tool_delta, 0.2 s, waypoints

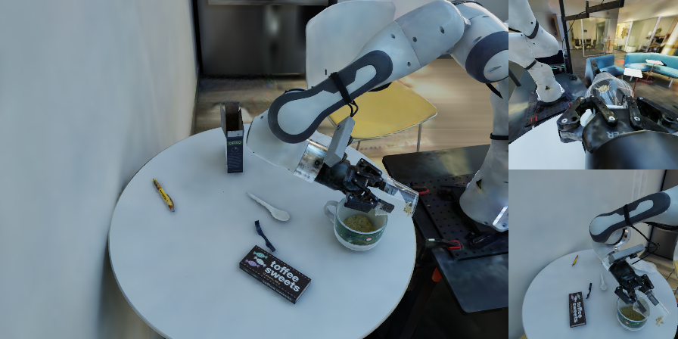R 309 769 707, 91 27 -33, -34 1 -94, 51. Camera 922, 1 69 72, 100 -1 0

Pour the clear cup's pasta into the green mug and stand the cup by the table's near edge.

R496504485501517499501
